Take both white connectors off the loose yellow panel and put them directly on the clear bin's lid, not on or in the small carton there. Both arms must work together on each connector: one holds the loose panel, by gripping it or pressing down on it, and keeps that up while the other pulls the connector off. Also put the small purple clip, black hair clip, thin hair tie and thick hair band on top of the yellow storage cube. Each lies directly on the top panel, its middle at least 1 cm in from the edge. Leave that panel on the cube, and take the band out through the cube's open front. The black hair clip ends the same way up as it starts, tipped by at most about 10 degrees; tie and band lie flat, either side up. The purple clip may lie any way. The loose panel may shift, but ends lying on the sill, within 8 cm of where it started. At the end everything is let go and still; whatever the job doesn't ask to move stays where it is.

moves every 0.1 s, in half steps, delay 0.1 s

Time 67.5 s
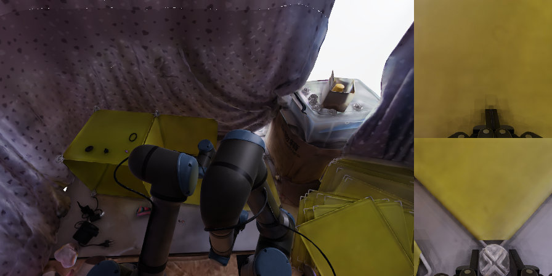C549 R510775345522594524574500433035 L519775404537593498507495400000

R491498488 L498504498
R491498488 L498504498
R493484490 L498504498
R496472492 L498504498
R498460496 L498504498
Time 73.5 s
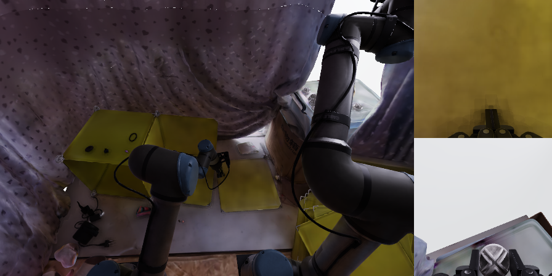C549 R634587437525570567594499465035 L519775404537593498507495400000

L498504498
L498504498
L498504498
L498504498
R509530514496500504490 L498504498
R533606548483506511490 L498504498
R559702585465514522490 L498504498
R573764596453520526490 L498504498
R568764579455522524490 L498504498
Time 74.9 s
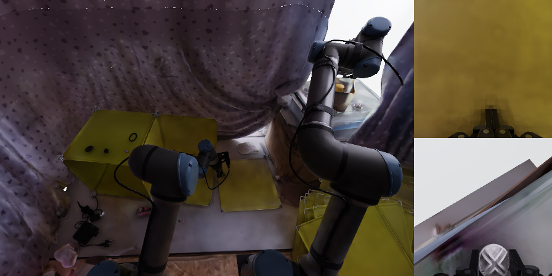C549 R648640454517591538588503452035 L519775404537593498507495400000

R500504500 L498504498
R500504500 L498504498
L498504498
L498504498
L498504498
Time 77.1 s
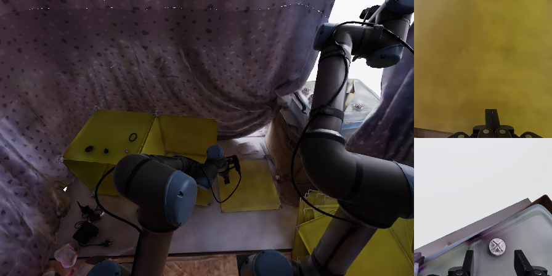C549 R639600442523576560593501462046 L524752384527596511519506402000

R481436473512496493500 L509458472506494506500
R489468487506498498500 L503478488
R496486494 L502488494
L498496502
L500496502
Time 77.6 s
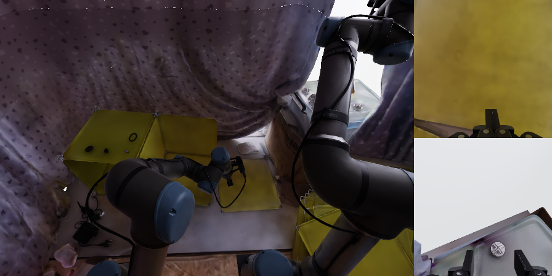C549 R636592439524573564593501464046 L525747380525596514522509403000

L500494502
L500494502
L500496502
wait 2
L505518490500496502500
L520562457504490508500
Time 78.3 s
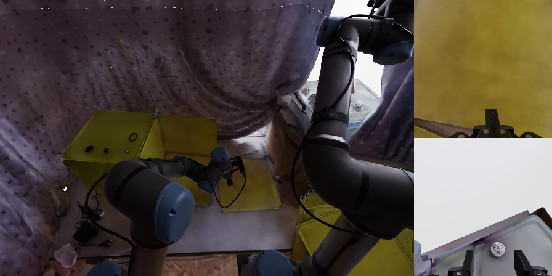C549 R636592439524573564593501464046 L525747380524596515522509403000

L536614414511484515500
L538642384515480517500
L528632384517480515500
L512592413513486509500
L504544456506494506500
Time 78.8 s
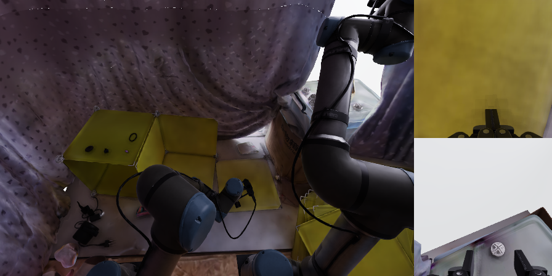C549 R636592439524573564593501464046 L532772359511596527534522408000

L499512486
L500504498
hold
hold
L498504498
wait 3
R494500498
R480502491500502500500
R455504482498504502500
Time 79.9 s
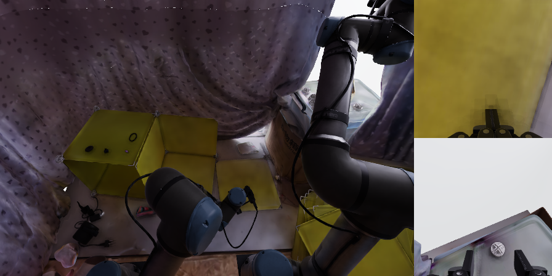C549 R635593439524573564593501464046 L532774358510596528534523409000

R430506470496506502500
R412510457496508502500
R399518441496510502500
R392524428496512502500
R391532416496512502500
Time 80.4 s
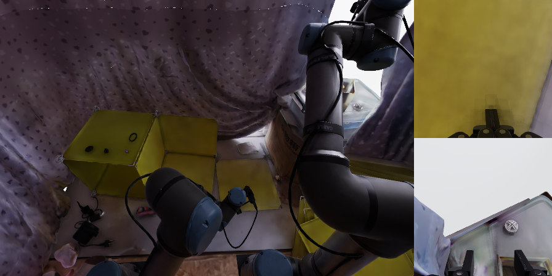C549 R616596428527575560591501458046 L532774358510596528534523409000

R393544403498512500500
R398554393500512500500
R408564387500512498500
R420572384502512498500
R434582385504512498500
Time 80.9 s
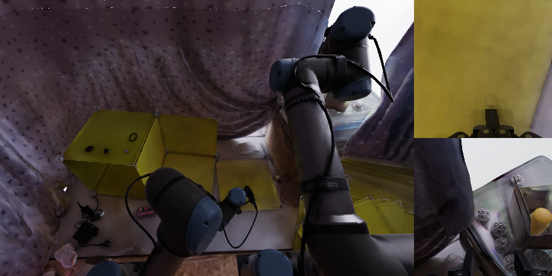C549 R594609405533576556586500449046 L532774358510596528534523409000

R446588389506512498500
R461590398506510496500
R471588407506508496500
R482584421506508496500
R487576435508506498500
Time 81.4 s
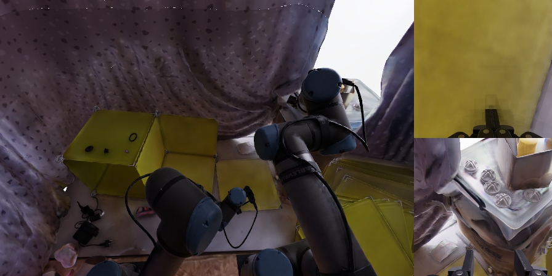C549 R585629382539573556582500443046 L532774358510596528534523409000

R491566448506506498500
R496550462506504498500
R499530478
R499514490
hold
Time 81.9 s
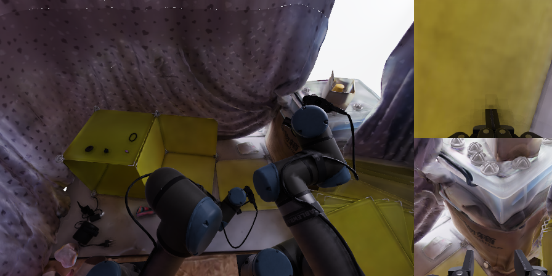C549 R584639374542570557580500440046 L532774358510596528534523409000

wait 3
R498504506
R495510522500502500500
R490520547500506502500
R486534571498510502500
R483548593498512502500
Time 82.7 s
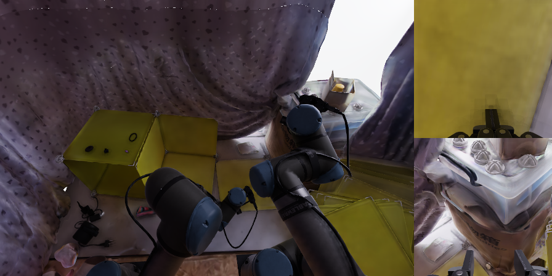C549 R583643381543570556578501438046 L532774358510596528534523409000

R480568611498514502500
R482588625498516502500
R485610633498518502500
R491632635496518502500
R495654632496520504500
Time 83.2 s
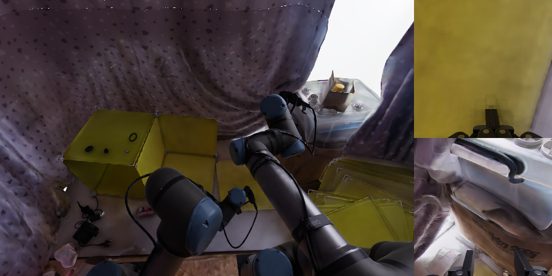C549 R579664409549572549570501429046 L532774358510596528534523409000

R503676626496522504500
R508694614498522504500
R515710597498522502500
R522716579498520502500
R527720561498520500500
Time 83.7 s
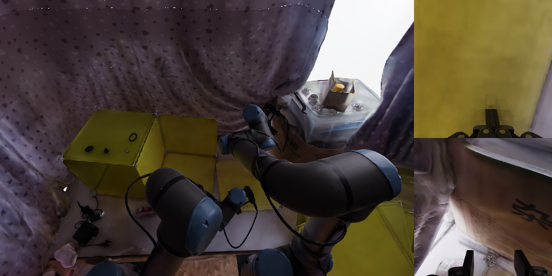C549 R580708433554575539557501418046 L532774358510596528534523409000

R532714540498518500500
R533704522498518500500
R534686508498516502500
R532662498500514502500
R528634491500512500500
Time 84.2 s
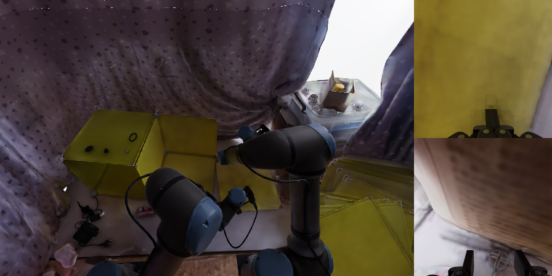C549 R588753438558575530546500411046 L532774358510596528534523409000

R519600489500508500500
R514562491
R506526498
R502508500
hold
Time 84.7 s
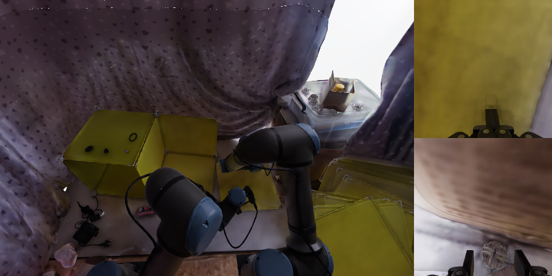C549 R590766437560575528543500410046 L532774358510596528534523409000

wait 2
R508520504
R522552507
R528564509
R518542505
R506512502
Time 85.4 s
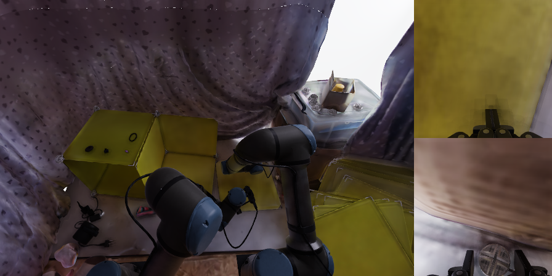C549 R594775438560575528543500410046 L532774358510596528534523409000

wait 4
L500504500
L500506500
L500506500
R500500500500502500477
R500500500500502500477 L500504500
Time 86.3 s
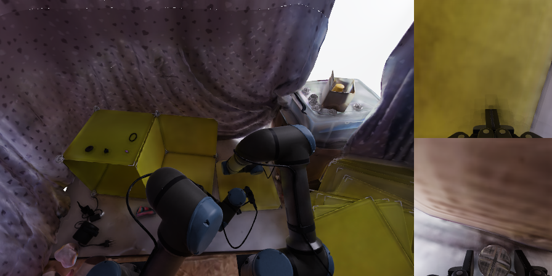C549 R594775438559575528543500410046 L531775358510596528534523409000

R500498500500502500478
R498498502500500500490 L498504500
R498498502500500500490 L498504498
R500500500500500500490 L498506498
L498506496
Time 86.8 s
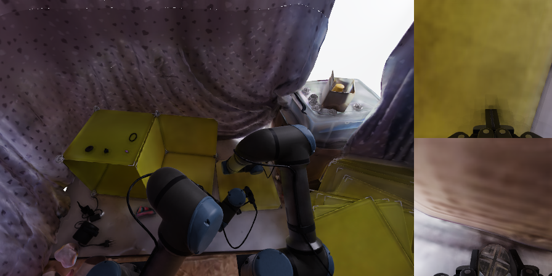C549 R594775438560575528542500409034 L531775358511595528534523409000

L498504496
L498504496
L498504496
L498504496
L498504496
L498504496
L498504496
R498500506 L498504496
R499500514 L498504496
R499500518 L498504496
R499500518 L498504496
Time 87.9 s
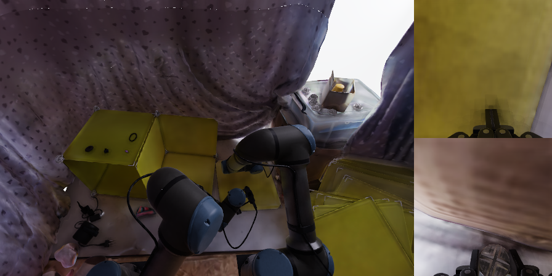C549 R594774440560575528542500409034 L531775358511595528534523409000

R501502514 L498504496
R501502514500498500490 L498504496
R499500512 L498504496
R497496512 L498504496
R490482509 L498504496
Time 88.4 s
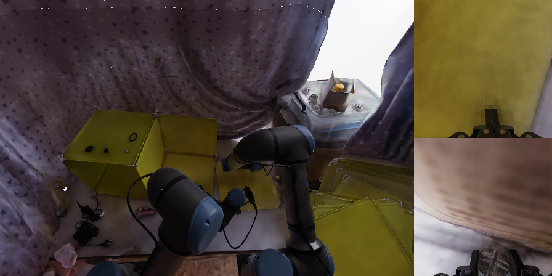C549 R594774443560575528543500410034 L531775358511595528534523409000

R484466505 L498504496
R480456501 L498504496
R482458499 L498504496
R488474501 L498504496
R494488500 L498504496
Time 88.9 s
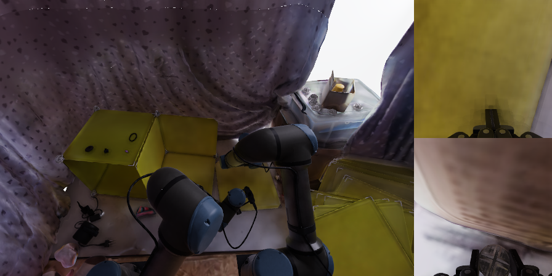C549 R590766443559575528543500410034 L531775358511595528534523409000

L498504496
L498504496
L498504496
L498504496
L498504496
L498504496
R492478498500496500490 L498504496
R484456495500492500490 L498504496
R469418490500488498490 L498504496
R461398486500484498490 L498504496
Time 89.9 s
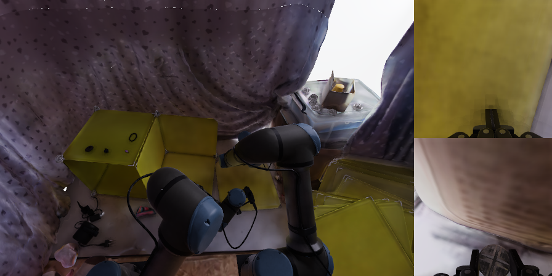C549 R588759442558575531546500411034 L531775358511595528534523409000

R453378486500482498490 L498504496
R453376486500480498490 L498504496
R453376486500482498490 L498504496
R455376484500482498490 L498504496
R461374482500484500490 L498504496
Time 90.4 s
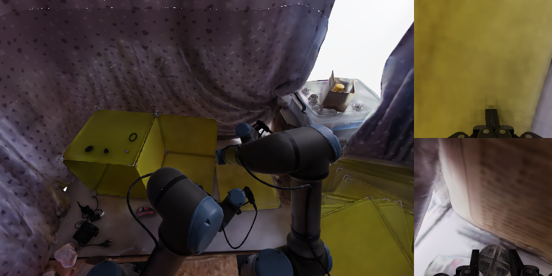C549 R578731439555574539558500419034 L531775358511595528534523409000

R467372482502484500490 L498504496
R477372479502486500490 L498504496
R481372479500486498490 L498504496
R489370477500488498490 L498504496
R495368478500490500490 L498504496
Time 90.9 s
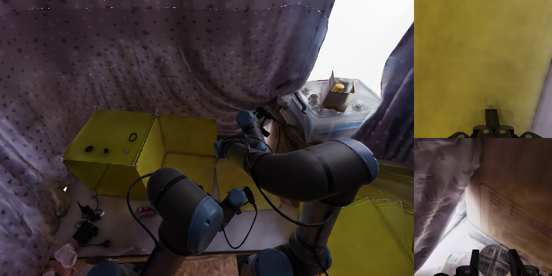C549 R572701435551573545567499426034 L531775358511595528534523409000

R505368478500494500490 L498504496
R513370477500494500490 L498504496
R521370475 L498504496
R525370475 L498504496
R525370475500498500490 L498504496
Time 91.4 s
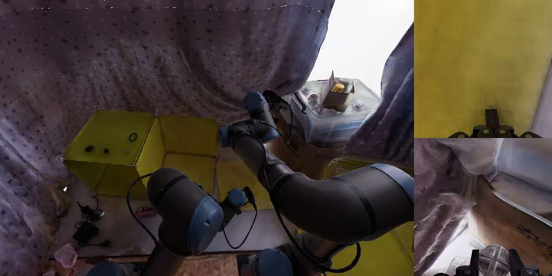C549 R575672429549573548570500428034 L531775358511595528534523409000

R525372475 L498504496
R525372473500496500490 L498504496
R527370475 L498504496
R531372476500496500490 L498504496
R535372480500496500490 L498504496
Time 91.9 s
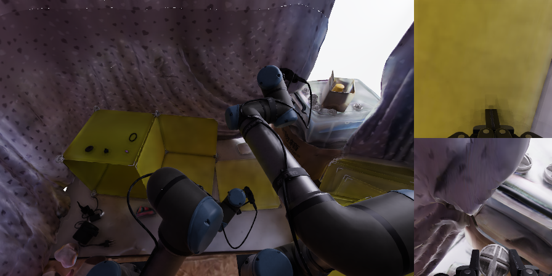C549 R581642423548573549571500430034 L531775358511595528534523409000

R545376486500494500490 L498504496
R556378493500492500490 L498504496
R572390502500490500490 L498504496
R581398512500490500490 L498504496
R593412523500490500490 L498504496
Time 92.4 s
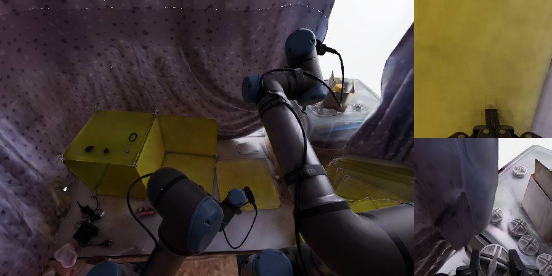C549 R594615422545573552576500435034 L531775358511595528534523409000

R600418529500488498490 L498504496
R606430535500488498490 L498504496
R606432537500486498490 L498504496
R606436539500488500490 L498504496
R606436537500486500490 L498504496
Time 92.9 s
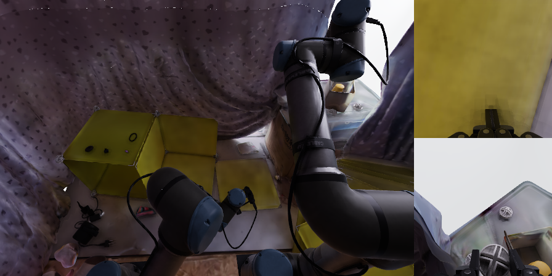C549 R618598429540572557582500442034 L531775358511595528534523409000

R586450530500490500490 L498504496
R567462523500492500490 L498504496
R535484512 L498504496
R516494507 L498504496
R500504502 L498504496
